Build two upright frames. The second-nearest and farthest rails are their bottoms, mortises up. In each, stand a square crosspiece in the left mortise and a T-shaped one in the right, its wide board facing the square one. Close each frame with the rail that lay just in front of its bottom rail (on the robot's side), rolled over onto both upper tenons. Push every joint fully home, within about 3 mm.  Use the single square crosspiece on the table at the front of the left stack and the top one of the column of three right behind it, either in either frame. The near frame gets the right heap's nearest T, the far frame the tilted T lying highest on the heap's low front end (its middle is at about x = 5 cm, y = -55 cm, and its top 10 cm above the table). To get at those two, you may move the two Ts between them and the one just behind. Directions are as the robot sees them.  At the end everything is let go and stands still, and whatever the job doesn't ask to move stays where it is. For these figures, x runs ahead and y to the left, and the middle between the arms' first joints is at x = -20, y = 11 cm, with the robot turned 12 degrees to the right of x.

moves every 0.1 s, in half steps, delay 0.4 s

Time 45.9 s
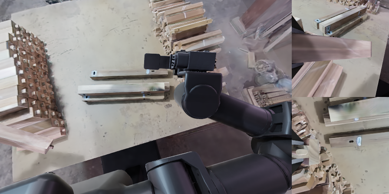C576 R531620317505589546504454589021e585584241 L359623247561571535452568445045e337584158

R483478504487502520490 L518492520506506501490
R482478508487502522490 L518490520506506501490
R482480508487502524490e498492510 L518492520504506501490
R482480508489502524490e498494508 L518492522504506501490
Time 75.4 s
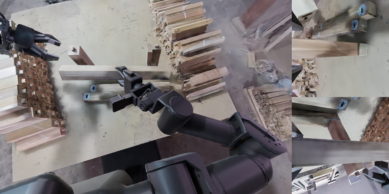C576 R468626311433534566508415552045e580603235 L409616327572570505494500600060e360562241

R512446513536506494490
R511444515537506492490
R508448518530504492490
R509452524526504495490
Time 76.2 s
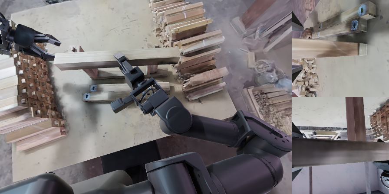C576 R472607316438504578501400506045e582598237 L409616327572570505494500600060e360562241

R505484526e492520500
R503484523e490524498
R505486522503504503490
R505488515503504503490
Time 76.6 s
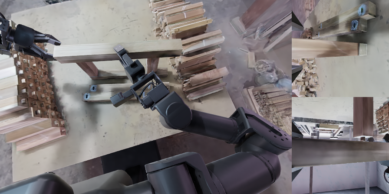C576 R472603321439500579499400500045e581599239 L409616327572570505494500600060e360562241

R503490513
R502492517
R502492517
R503494515
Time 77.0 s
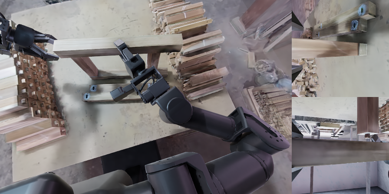C576 R472601325439500579500400500045e580602239 L409616327572570505494500600060e360562241

R503494513
R503494513
R501494513500502502490
R502494511
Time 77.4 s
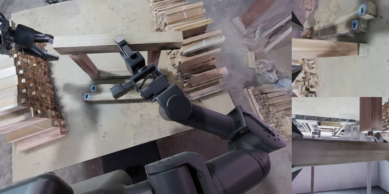C576 R472600328439500580500400499045e579603240 L409616327572570505494500600060e360562241

R502494511
R502494509
R502494509
R502496509
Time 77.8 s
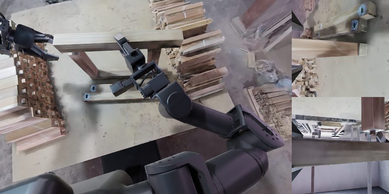C576 R472600330440500580500400500045e578603241 L409616327572570505494500600060e360562241

R503498507
R503500505
R503500505
R503502505
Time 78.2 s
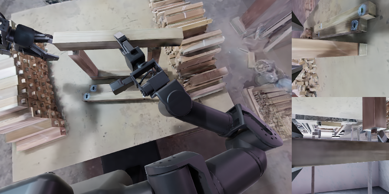C576 R472599331440500580500400500045e578604241 L409616327572570505494500600060e360562241

R501502504
R501500504
R503498505
R503498507
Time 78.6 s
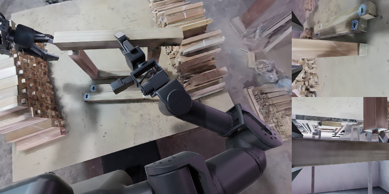C576 R473600332440500580500400500045e578604241 L409616327572570505494500600060e360562241

R503500507
R501498504
R502496502
R502494502
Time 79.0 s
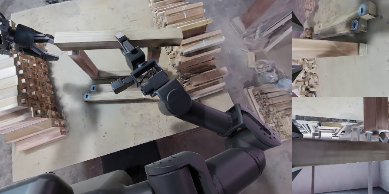C576 R473601332440501580500400501045e578604241 L409616327572570505494500600060e360562241

R503496503
R503496503
hold
hold
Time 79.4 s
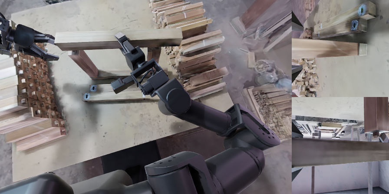C576 R472601332440501580500400501045e577605241 L409616327572570505494500600060e360562241

hold
hold
R500502498500502502490
hold
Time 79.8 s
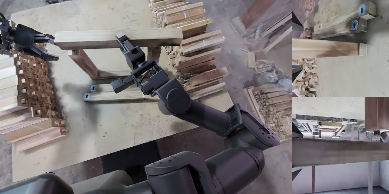C576 R473601333440499580501400500045e577605241 L409616327572570505494500600060e360562241

R497504493
R497504493
R499506496
R500506498
R500506500
R500506500
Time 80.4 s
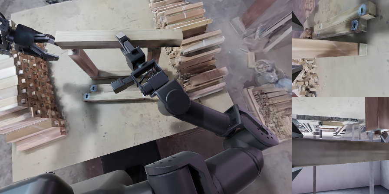C576 R473601332441499581502400500045e577606241 L409616327572570505494500600060e360562241

R500506500498500502490
R500506500
R502506500
R502504500
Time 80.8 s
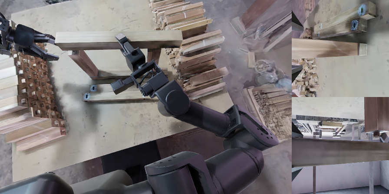C576 R473602332441499580501400500045e577606241 L409616327572570505494500600060e360562241

hold
hold
hold
hold
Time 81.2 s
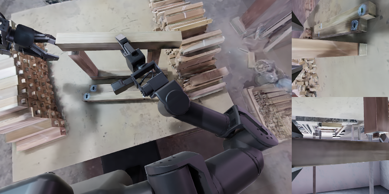C576 R473603332440499580502400501045e577606240 L409616327572570505494500600060e360562241

R500502502
hold
R500504502
hold
R500504500
R498504500
R498506500
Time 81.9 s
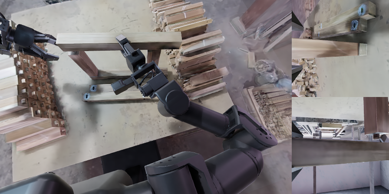C576 R473604332441500580502400501045e577606240 L409616327572570505494500600060e360562241

R498506498
R498504500
R498506500
R498504500
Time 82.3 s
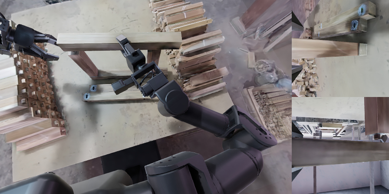C576 R473604332441499581502400501045e577606240 L409616327572570505494500600060e360562241

hold
hold
hold
R498500498
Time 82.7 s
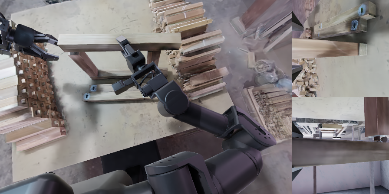C576 R473605332441500581502400501045e577607240 L409616327572570505494500600060e360562241

R498500498
R498506498500500498490
R498508498
R498510500500500498490
R500506500
R500506500
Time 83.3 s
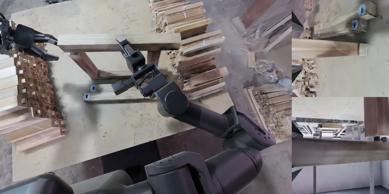C576 R473606332441499580502400501045e577607240 L409616327572570505494500600060e360562241

R500506500500500498490
R500508500
R500506500
R500506500498500498490
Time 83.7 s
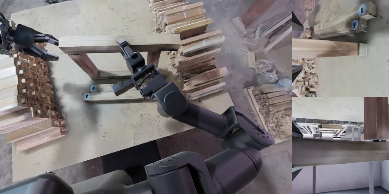C576 R472607332441500580501400500045e576607240 L409616327572570505494500600060e360562241

R500506500
R500504500
R500506500
R502510500
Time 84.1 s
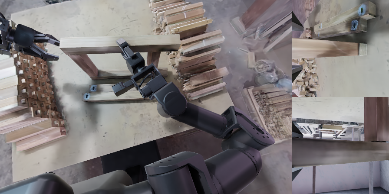C576 R472608332441500580500400500045e576607240 L409616327572570505494500600060e360562241

R502512500497500497490
R502512500
R502514500
R502516500
R502518498495502497490
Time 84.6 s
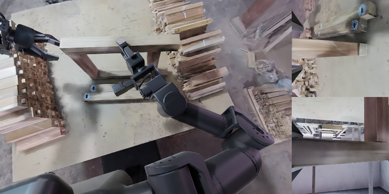C576 R472608332440500580500400500045e576607240 L409616327572570505494500600060e360562241

R502518498495502497490
R502518500495500497490
R502518500495500497490
R502518500
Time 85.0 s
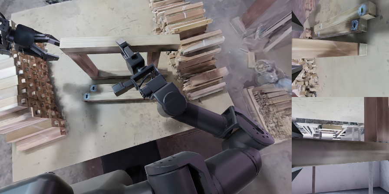C576 R472608332441500580500400500045e576607240 L409616327572570505494500600060e360562241

R502518500
R502516500
R502516500
R502516500
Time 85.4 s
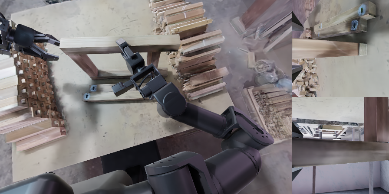C576 R472608332441501581500400500045e576608240 L409616327572570505494500600060e360562241

R502516500
R502512500496500499522 L501504494492486498500
R502510500498500500522 L505508489484472497500
R502506500500500500519 L506510483482466496500
R498494498503500503506 L508512483482466496500
R505496489 L506512481482468496500
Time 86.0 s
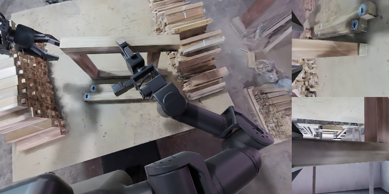C576 R472608332441501581499400501046e576608240 L410616327572569505492501600060e359561241

R511498478 L508510483482468496500
R512498474 L508506483482468496500
R512498472 L508506483482468496500
R512500472 L508510483482468496500
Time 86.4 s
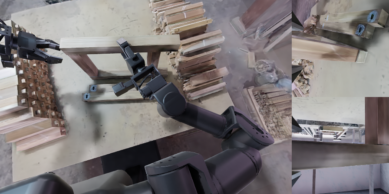C576 R473609332441501581499400501066e577607240 L411619325571569515468513594060e356559237

R512500472 L508512483482468496500
R510504474496498499500 L507514485480468496500
R508506473492498498500 L505516485481468494500
R506512475488500499500 L506518483480468496500
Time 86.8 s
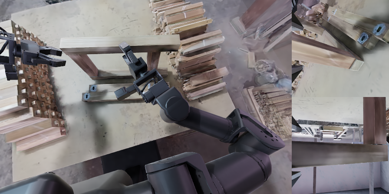C576 R475609327441501581499400500066e580603237 L412621322568569523446526580060e353558234

R501516478484500500500e505496485 L506522483480468496500e493502492
R496522483479498502500e501506486 L508522483480470496500
R495522487479498502500 L501526484480468496500
R494520489478500499500 L501526484480468496500
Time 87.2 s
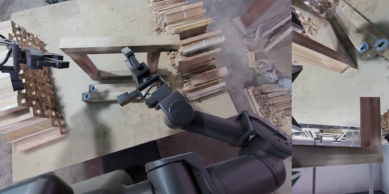C576 R477611322441505580498400504066e583597235 L413624319564571530430538560060e352559232

R492520488477500501500 L502530482479468495500
R490516490479498502500 L504530482479470495500
R492520490479498502500 L503532484480472496500
R494516490479500502500 L503532484480472496500
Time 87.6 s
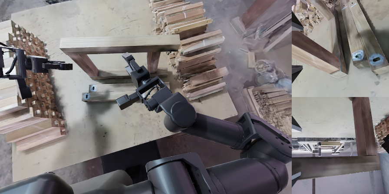C576 R477616319440515579497402517066e583597234 L414627317559573535420546539060e350559231

R494516490479500502500 L503532484480472496500
R492516490479500502500 L503532484480472496500
R492518490478500499500e490524500 L504532482480472496500
R492516488478498499500e490524500 L502532482480472496500
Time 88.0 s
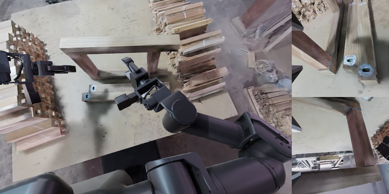C576 R476622316440531574496407536066e583598234 L415633314553577537416553510060e348563230

R494514490479500502500 L502532482480472496500
R496516491479500502494 L502532482480472498500
R496518489477500501494 L504532480478472497500
R498520489477502501500 L504530480479472495500
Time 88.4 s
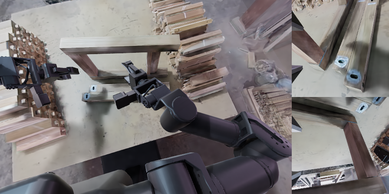C576 R475628314440545567494415552066e581601235 L415639312547580537418555485060e347565228

R496518491477502501500 L502530482480472496500
R496520489475500501500 L500530480480472498500
R498516489478500499500 L503530478478472497500
R500518490478502499500 L503528478479470495500
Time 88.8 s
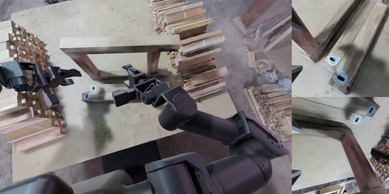C576 R475633311441556558494425566061e580603236 L416644309541584534425553460060e346568228

R498518489477500501500 L502528480479472495500
R498518489477500501500 L502526480478472497500
R500518490478502499500 L502524482478472497500
R499518487476502499500 L505524479478472497500
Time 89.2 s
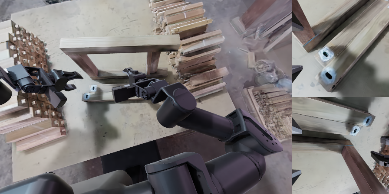C576 R475638308442567547493439579061e578606238 L416650306536588530438547438060e346570227

R499518487476500499500 L502524480480472498500
R498518489477500501500 L504522480480474496500
R498518489477502501500e484518509 L504520482480474496500
R496520489480502500500 L502520482480476498500
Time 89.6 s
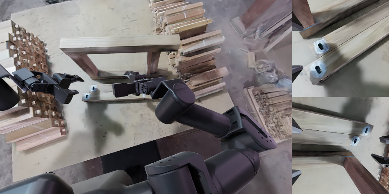C576 R475644305443575534492454589061e576608240 L415655302533592523454537419060e346572228

R494520490482502500500 L504518482482478498500
R492522490482502500500 L503518486484480499500
R490522492484502500500 L503516486484480497500
R488520491485500501500 L500514490488482497500
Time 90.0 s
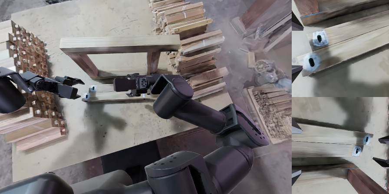C576 R476648302444580520492471595061e573610243 L415659299531594516473525407060e347574230

R487520493485500501500 L499510494490486498500
R487520495487502501500 L501508494490488498500
R489518495489502502500 L501508494492490498500
R489514494491500502500 L501508494494490499500
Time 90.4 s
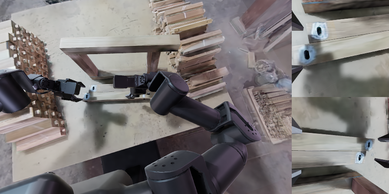C576 R475654299445583510493483598061e571613245 L415663296530595509487514402060e349576231

R491512496492500500500 L501506496494492499500
R491510496494500501500 L500504498496494499500
R490510498494502501500 L498504498496494501500
R491510496494502501500 L500504498
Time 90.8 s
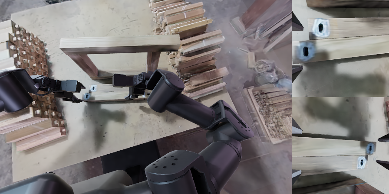C576 R473658298445583503493492599061e568615247 L415665294531595506496508400060e349577232

R490508498 L502504498498496500500
R490506500
R492504500 L498502498498498500500
R491504502 L498502500496498499500
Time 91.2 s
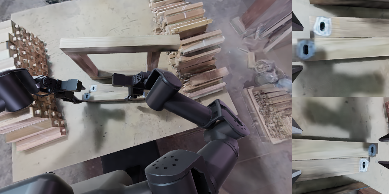C576 R472661297445584499494497600061e566616247 L415665293530595504500505400060e350578232

R491504502 L498502500
R491504502 L500502500498496500500
R493502503
R493502503500500502500 L502502498
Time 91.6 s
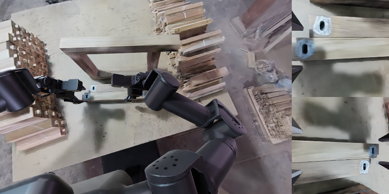C576 R471663296445584498494499600061e565617248 L415666293530595503501503400060e350578232

R493502503
R494502501 L500502498
R494502501 L500500498498498500500
R493502503
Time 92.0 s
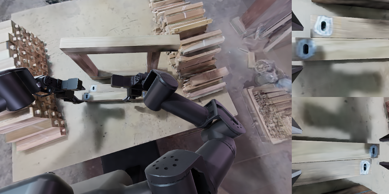C576 R470664296445584497494499600061e565618248 L415666293530595503503502400060e350578233

R493502503 L500502500498498500500
R493500503
R493500503 L498502500
R493502503 L498500498498496500500
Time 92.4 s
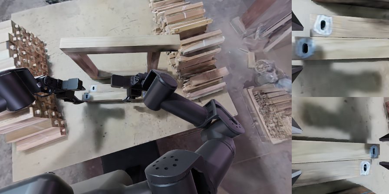C576 R470665296445584497494500600061e564619248 L415666293531595503504501400060e350578233

R493502503 L498502498
R493502503
R493498503
R495496503
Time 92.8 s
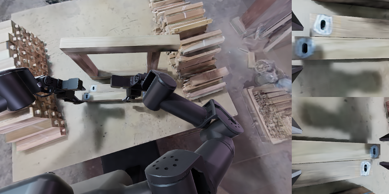C576 R469666296445584497494500600061e564619248 L415667293531595502505501400060e350579233

R497496503
R498498502
R498498502
R498498502
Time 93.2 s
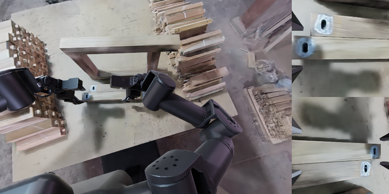C576 R469666296445584497494500600061e563619248 L415667292531595502505500400060e350579233

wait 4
R498498500498500500500 L502510500
R497496497 L502520500
R496496499 L502526500
L502528500
L502528500
L500528498
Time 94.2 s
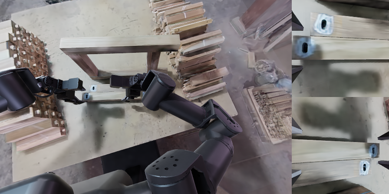C576 R468666296445583497494500600061e563619248 L415668293531595502506500400060e350579233

L500518498500500500460
L500508498500500500460
L500502500500502500460
L500502500500502500460
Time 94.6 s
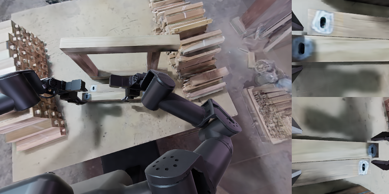C576 R468665296445583497494500600061e563620249 L416673293531595502506500400060e351582234

L500502500500500500460
L500502500500500500460
L502490500499500504490
L504478501498500508490
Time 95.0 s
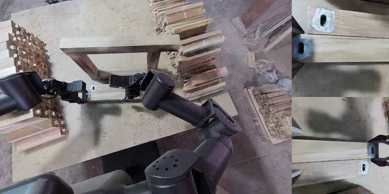C576 R468665296445583497494500600061e563620249 L416674293531595502506500400045e352583234

L505468503500500508490
L505464505503502507490
L505464507503502507490
L507462506501500506490
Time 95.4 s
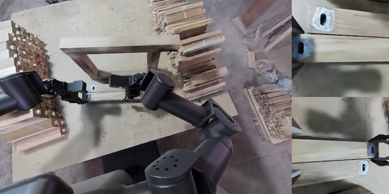C576 R468665296445583497494500600061e563620249 L416674292530596501506499400045e352582234

L509462504501500506490
L507470506
L507470508503502505490
L507466506501502506490
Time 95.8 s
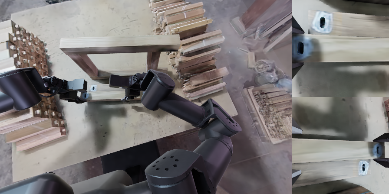C576 R468665296445583497494500600061e563620249 L416668292524597501506499400045e353578236

L507464506501502506490
L507468504501500506490
R500500500500500502460 L505478503
R500500500500500502460 L505488505
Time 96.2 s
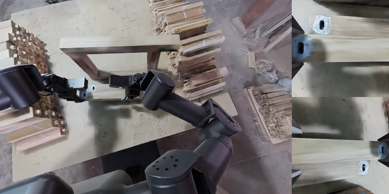C576 R468665296445583497494500600061e563620249 L417663292520598501506499400045e355575238

R502502498500502500460 L502492502
R502504500500502500460 L502494502
R502504500500500500460 L502494502
R502504500500500500460 L502494502
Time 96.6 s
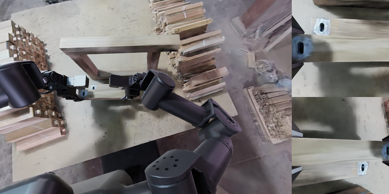C576 R468665296444583497494500600047e563620249 L418659293516599500506499400045e357572239

R502504500 L502494502502500498520
R502504500 L502494502502500498520
R504504501 L502496502500500500518
R500496500 L500504498498502500505
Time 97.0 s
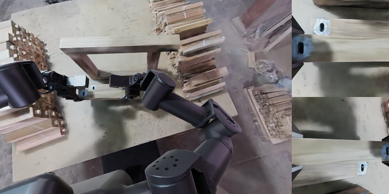C576 R468665296444583497494500600045e563620248 L418659293516599501506500400045e356572239

R500496502 L498506498
R500494502 L496504499
R500496502
R498494502501500496490 L490498498
